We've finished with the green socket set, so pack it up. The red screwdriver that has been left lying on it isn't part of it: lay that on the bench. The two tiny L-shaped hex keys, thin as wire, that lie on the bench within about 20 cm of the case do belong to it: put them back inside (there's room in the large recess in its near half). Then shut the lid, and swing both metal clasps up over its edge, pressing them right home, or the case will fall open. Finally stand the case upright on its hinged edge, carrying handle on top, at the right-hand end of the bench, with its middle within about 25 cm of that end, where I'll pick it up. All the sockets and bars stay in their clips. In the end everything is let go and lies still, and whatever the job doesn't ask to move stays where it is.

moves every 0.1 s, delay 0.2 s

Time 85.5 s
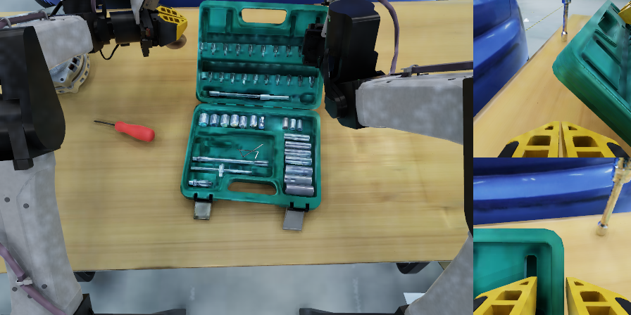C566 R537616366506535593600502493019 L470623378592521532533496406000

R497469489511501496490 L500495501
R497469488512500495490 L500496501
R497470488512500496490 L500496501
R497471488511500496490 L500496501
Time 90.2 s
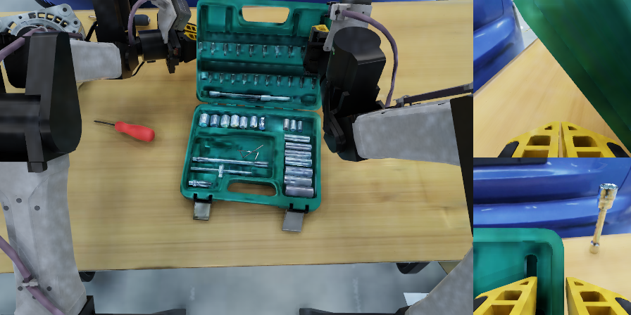C566 R537611362507521598600502493019 L481630374592521533534499406000

R497478495504500497490 L509500494
R497478495504500497490 L509500494
R497478495505500497490 L509500494
R497477495505500497490 L509500494
R497478495504500497490 L509500495
R497478495504500497490 L509500494
R497478495505500497490 L508499495
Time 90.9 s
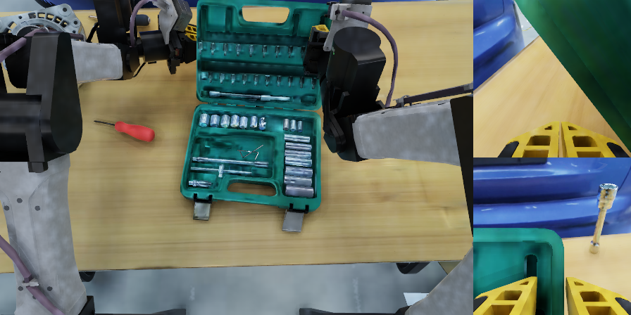C566 R537611362507521598600502493019 L481631374592522533534499406000

R497477495505500497490 L508498495
R497478495504500497490 L507498495
R497478495504500497490 L508498495
R497477495505500497490 L508498495
R497477495505500497490 L508498495
R497478495504500497490 L508498495
R497478495504500497490 L507498495
R497477495505500497490 L507498495
R497477495505500497490 L507497496
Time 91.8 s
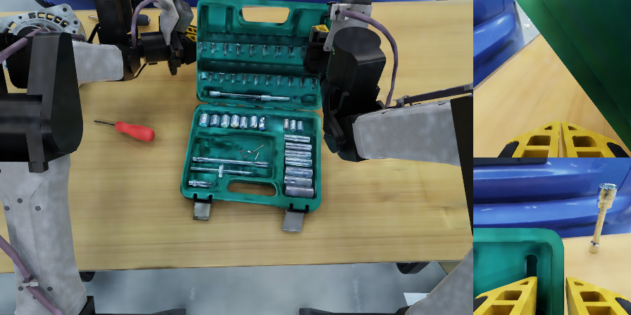C566 R537611362507521598600502493019 L482631373591522534535498406000

R497478495505500497490 L507497496
R497478495505500497490 L506497496
R496478496505500497490 L506497496
R496478496504500497490 L506497496
R497478496504500497490 L506497496
R496477496505500497490 L506497496
R496478496505500497490 L506497496
R493479486503501497514 L505484490
R488481476502501497512 L504472483
R487475465502501498508 L504463479501503499500
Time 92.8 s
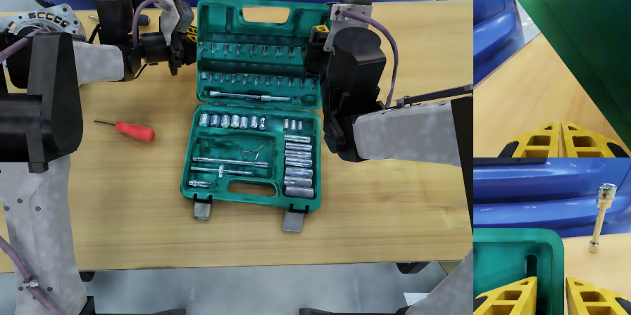C566 R537612360509522597600500491025 L482631372591524534536496407000

R486468460 L505455479503504498500
R490462458503500501500 L505452479505504498500
R490464458504500502500 L503458475504504498500
R489468457504500503500 L501466471502504498500
